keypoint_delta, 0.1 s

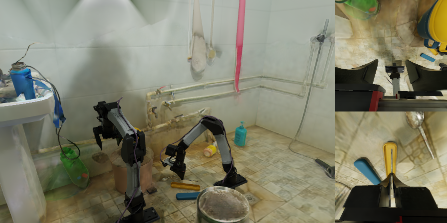R 93 890 1240, -16 99 3, 18 0 98, 4. L -319 557 1068, -21 89 41, 88 -1 48, 87. Camera 958, 0 32 95, 100 0 0

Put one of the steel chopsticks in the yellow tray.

R503543498507501502505501493 L500500500
